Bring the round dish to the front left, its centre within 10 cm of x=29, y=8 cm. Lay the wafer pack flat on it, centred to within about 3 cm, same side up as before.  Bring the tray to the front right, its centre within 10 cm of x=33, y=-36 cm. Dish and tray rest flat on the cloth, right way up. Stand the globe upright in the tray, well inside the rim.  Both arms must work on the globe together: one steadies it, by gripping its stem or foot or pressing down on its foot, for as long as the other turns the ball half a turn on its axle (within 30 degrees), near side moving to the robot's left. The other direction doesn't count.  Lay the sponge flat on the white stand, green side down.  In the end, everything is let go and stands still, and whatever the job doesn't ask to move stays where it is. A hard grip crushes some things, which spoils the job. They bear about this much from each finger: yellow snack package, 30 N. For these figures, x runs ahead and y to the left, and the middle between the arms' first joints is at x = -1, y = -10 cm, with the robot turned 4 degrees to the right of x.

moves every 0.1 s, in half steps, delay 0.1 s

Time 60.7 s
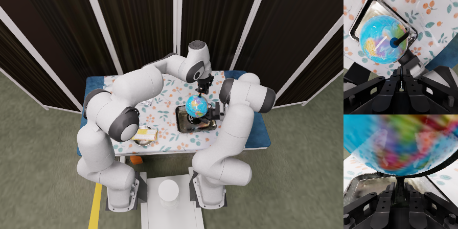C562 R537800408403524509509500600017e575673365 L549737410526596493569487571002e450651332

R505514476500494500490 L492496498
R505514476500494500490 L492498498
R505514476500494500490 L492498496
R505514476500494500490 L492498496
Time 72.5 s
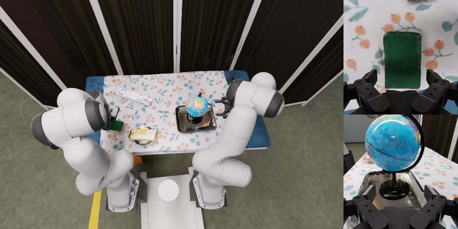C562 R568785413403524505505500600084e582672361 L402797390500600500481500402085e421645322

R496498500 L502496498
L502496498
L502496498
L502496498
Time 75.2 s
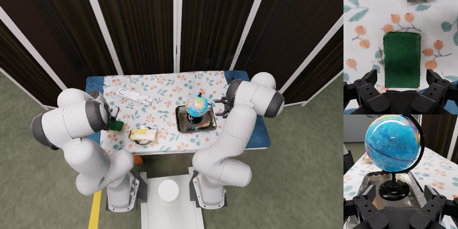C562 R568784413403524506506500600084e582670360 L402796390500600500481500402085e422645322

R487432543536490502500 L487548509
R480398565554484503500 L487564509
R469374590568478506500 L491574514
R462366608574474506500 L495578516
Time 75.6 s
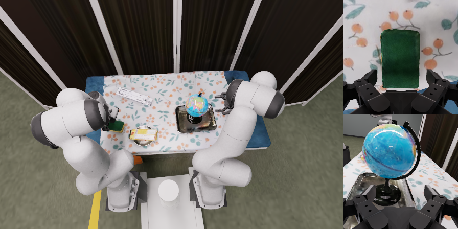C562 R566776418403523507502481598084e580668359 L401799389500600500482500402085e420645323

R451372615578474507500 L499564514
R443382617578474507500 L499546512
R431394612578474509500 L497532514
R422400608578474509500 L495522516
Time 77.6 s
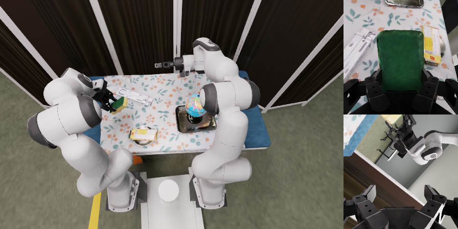C562 R471726448401503490504426433084e553659355 L417767408561578490507483402063e416647325

R401496482551496511500 L576392603479470415500
R432496492538498508500 L578386603481470415500
R466498502522500507500 L580382603481470417500
R487498509512500505500 L580378601483472417500
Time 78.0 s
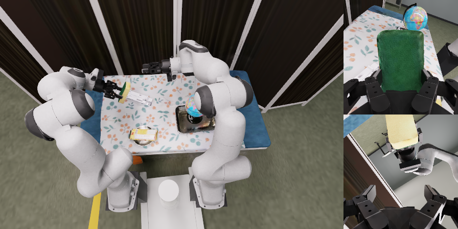C562 R455726443401502489509448415084e548659354 L429752424590544497514465408063e406653335

R497500512506500504500 L583386589484474423500
R497500512 L582394579488476429500
R497500510 L565414556491482443500
R497500510 L548428539497486456500
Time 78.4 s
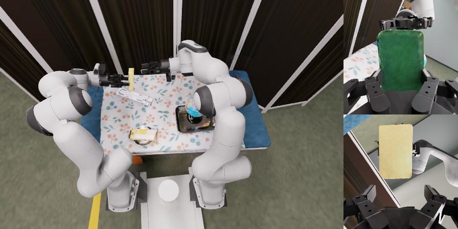C562 R455726443401502489509449414084e548659354 L440742435599516507513452413063e402658340

R497500510 L525444521500492470500
R497500510 L511452513503494480500
R497500510 L504456506505496486500
R498500508 L502458504507498488500
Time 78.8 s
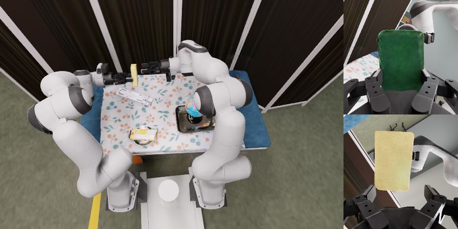C562 R455726444401501489509450414084e548659355 L444739438599505510511448415063e401660342

R498498504 L502458504507498488500
L502458502507498488500
R500496498 L502464502507498490500
R502496496 L502476502504498494500
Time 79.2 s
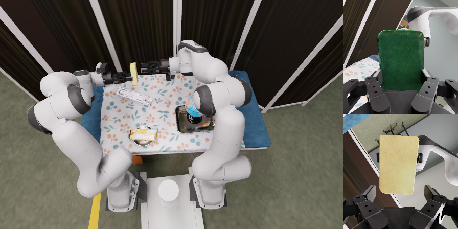C562 R454726445401501489509450414084e548660356 L444736438599501511510448415063e400660341

R502496496 L502486500
R502498496 L502494498
hold
hold
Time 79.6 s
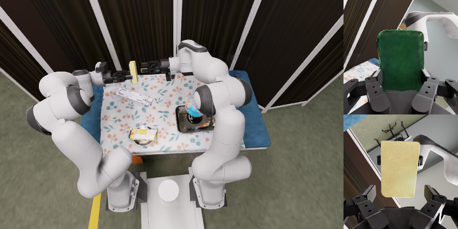C562 R455726445401500489510450414084e548660356 L444734439599499511509449415063e400659341

hold
hold
L502502496
L502504496
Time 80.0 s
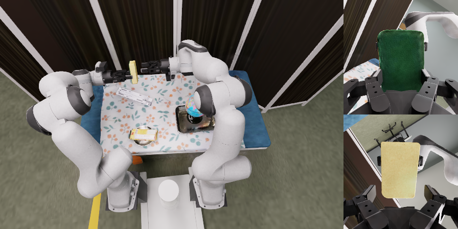C562 R454725445401500489510450414084e548660356 L444733439599499511509450414063e400659341

L502504496
L502504496
L502504496
L500504498
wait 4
R480504495496500498500
R460508494492500496500
R442508493492500496500
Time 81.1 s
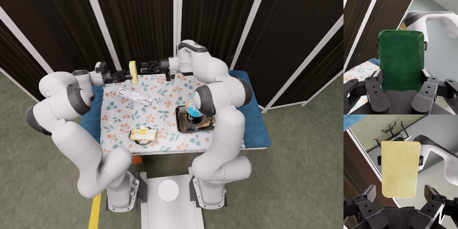C562 R454725444401500488510450414084e548660356 L444734439599499511509449414063e400659341

R428510496492502496500
R430510500494502496500
R436508506494504498500
R455506515494504498500
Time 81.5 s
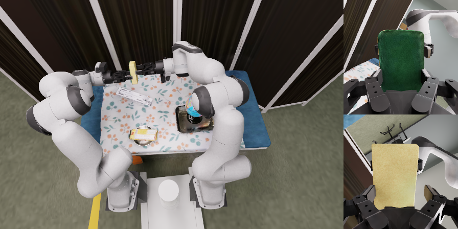C562 R445726441401501487511449415084e546660356 L444734438599499511510449414063e400659341

R471504518494504500500
R481502521494504500475
R485502521494504500475
R485500521494504500478
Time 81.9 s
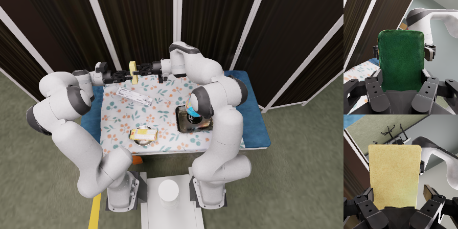C562 R444727442401502488509449415067e545661356 L444734438599499511509450414063e401659341

R481496511494500502493
R480494507 L502502504
R480494507 L502502504
R482494507 L504502502500500502522
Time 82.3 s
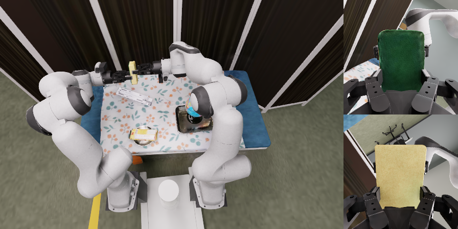C562 R443728442401502488509449415061e544661356 L444734438599499512510450414062e401659340

R486492507 L508502502500502502522
R490492505 L510502503500502500522
R498498506 L508500502500502500510
R508506506 L490500501
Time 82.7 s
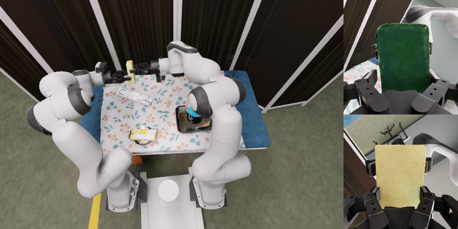C562 R440725442401501487510446417061e543662357 L445734438599500511509449414085e401659341

R514510509 L472500500
R531512510 L438500494
R547512511504502496500 L408498491
R539544512508500474500 L377498483
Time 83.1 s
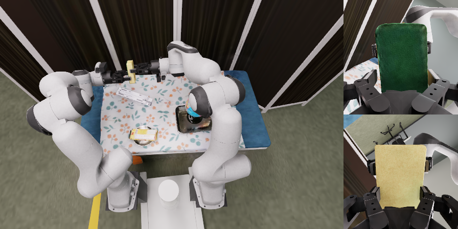C562 R442727444401501489509446417061e543662357 L441734439599500513512449415085e400659340

R524578507511496451500 L357496472
R494610504514494429500 L344500461500508498500
R468622502515492417500 L338504457498508496500
R448624503515492413500 L334508452498510496500
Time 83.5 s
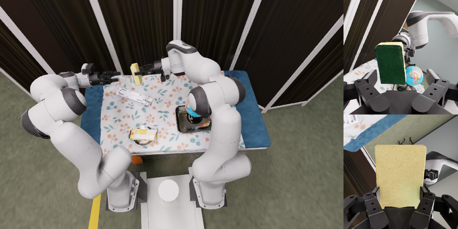C562 R445741446405529489494449414061e540663357 L421732434599502515514451414085e395660338

R442626507517492413500 L332510452496510496500
R445630515517492415500 L342512455496510496500
R451634521517492415500 L352512457496510496500
R454636527517494415500 L386512465496512496500
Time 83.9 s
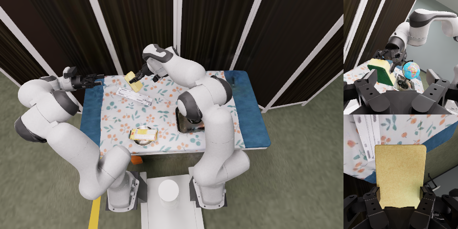C562 R436757445424564489479459412061e530666356 L401732429599501516515452414085e388663336

R454636531519494415500 L416514471494512496500
R454634535519494415500 L449514481494512496500
R454632537521494415500 L471514486494512498500
R460622538519494421500 L481512487494512498500
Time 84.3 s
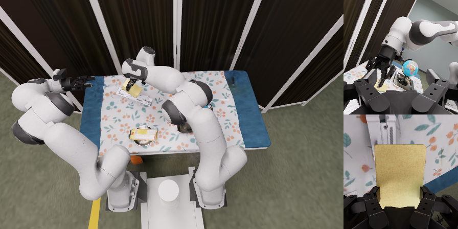C562 R428780446463593492466479408061e512680357 L390732426599500516514452414085e383667336

R470610538516494425500 L485510485494512498500
R484582539515494443500 L485510485494510498500
R494556542513496457500 L485512485494510498500
R506526540512496473500 L485510489496508498500
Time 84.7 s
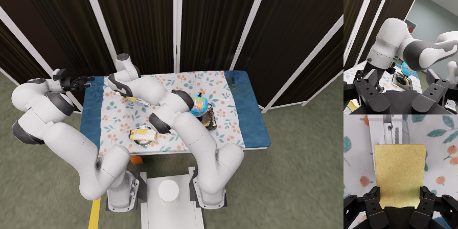C562 R422796446493600496464494407061e499699358 L390733425599501514512450414085e382669337

R514502539509498482500 L486506493
R518486533509498490500 L488502497
R519480525506500492500 L492498500
R519480521504500492500 L498496500
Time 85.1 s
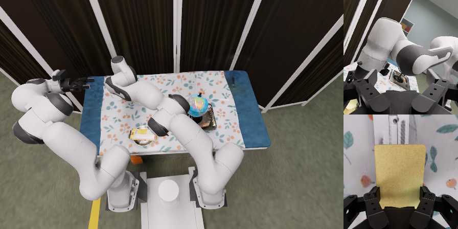C562 R421799449497600498465497406061e497707360 L388734425599499511509449414085e380671338

R521482517504500492500 L502494498
R517486515502500494500 L506496498
R511494511 L506496498
R508498504 L504498498
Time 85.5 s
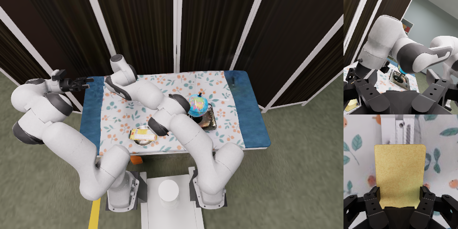C562 R423797450500600499465499406061e498707360 L388734425599499511509450414085e380671338

L502498498
R498504498
R496504498
R496504498
R496502498
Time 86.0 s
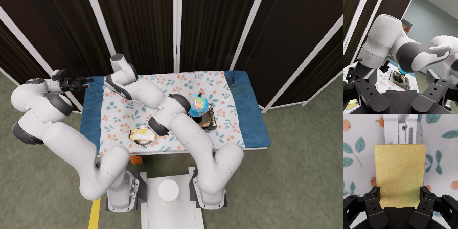C562 R424796451501600499465500406061e498707360 L388734425599499511509450414085e380671338

R496500498 L502500498
R496500498 L502500498
L504500498
L504500498
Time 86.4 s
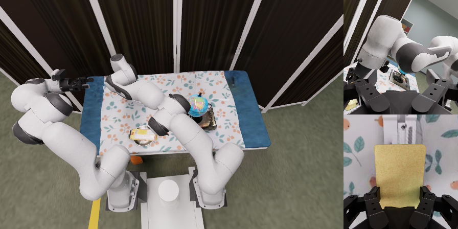C562 R424797451501600499465500406061e498708360 L388734425599499511509450414085e380671338

L504502498
L502502498
hold
hold
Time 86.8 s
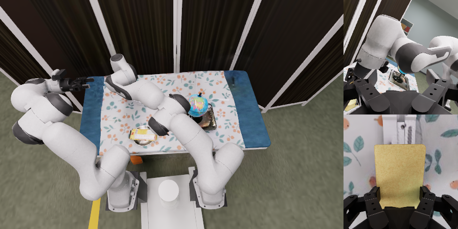C562 R424797451500600499465499406061e498708360 L388733425599499511509450414085e380671338

hold
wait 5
R498506504
R496514508
R496524508
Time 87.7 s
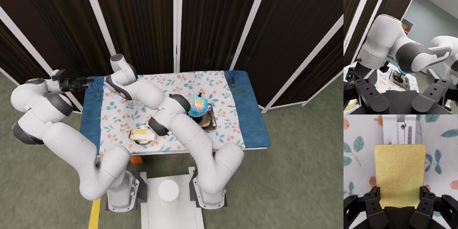C562 R423797451501600499465500406061e498708360 L388734425599500511510449414085e380670337

R498532508
R502526502
R504516498
R502504498
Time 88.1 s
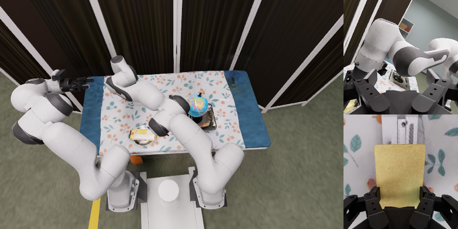C562 R424801451501600499465499406061e498712361 L388734425599500511510449414085e380670337

R500496500
R500496500502500502525
R500496500502500502525
R500496500502500502522
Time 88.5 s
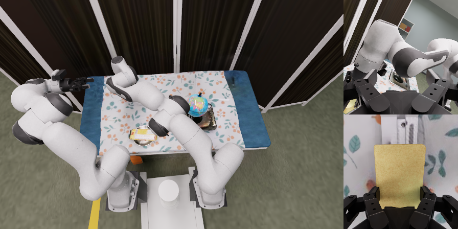C562 R424802451502600499465499406069e498712361 L388734425599500511510449414085e380670337

R502496498502500502510
R502470496
R504444494
R502408492
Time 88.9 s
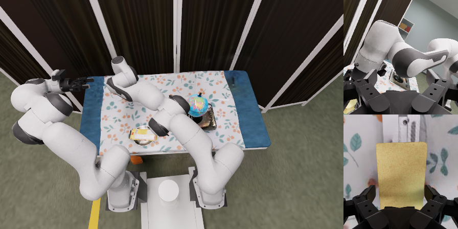C562 R423800452500600500464500407085e498709361 L388734425599500511510450414085e380670337

R503386490
R507382486
R509386486
R511416487496500496500
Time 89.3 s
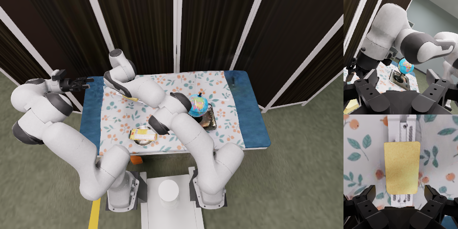C562 R422785452498600501465501407085e499703360 L388734425599500511510450414085e380670337

R511442489496500496500
R513474491496500494500
R512494493498500494500
R510502495
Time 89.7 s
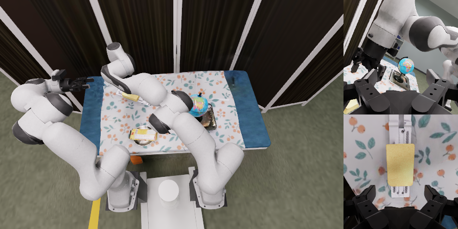C562 R423776452498600500465500406085e500698359 L388734425599500511510450414085e380670337

R508502494
R506500496
R506498496
R506498496
R504498496
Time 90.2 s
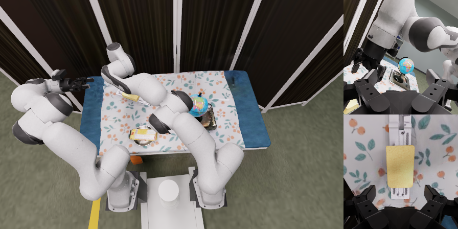C562 R423776451499600500465500406085e500698359 L388734425599500511510450414085e380670337

R502498498
hold
hold
hold
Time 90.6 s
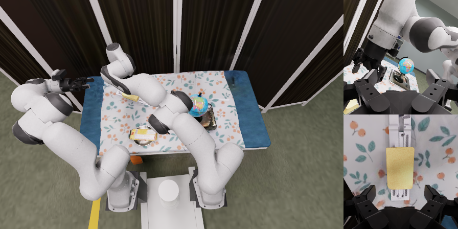C562 R424776451501600500465500406085e499698358 L388734425599500511510450414085e380670338

hold
hold
hold
hold
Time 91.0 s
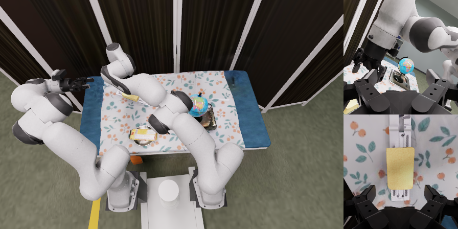C562 R424776451501600500465500406085e499698358 L388734425599500511510450414085e380670338

hold
hold
hold
hold
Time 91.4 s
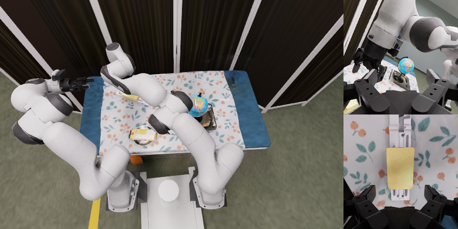C562 R424776451501600500465500406085e499698358 L388734425599500511510450414085e380670338

hold
hold
hold
hold
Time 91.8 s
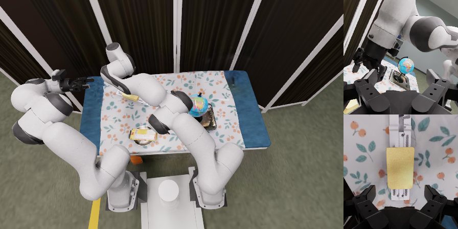C562 R424776451501600500465500406085e499698358 L388734425599500511510450414085e380670338

done
